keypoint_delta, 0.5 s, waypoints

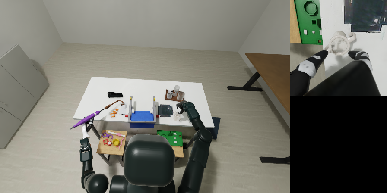R 319 989 631, -2 100 -2, 5 2 100, 37, tips 9 68 189, 24 123 187, 7 87 132, -14 98 127, -34 112 121. L -420 959 544, 48 -42 77, -82 11 56, 29, tips 10 99 184, 1 136 195, 15 94 146, 37 102 140, 57 114 132. Camera 1134, 2 78 62, 100 -2 0

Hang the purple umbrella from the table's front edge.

R492502493496499503496499494 L478516475511470476470460490t500500500i500500500
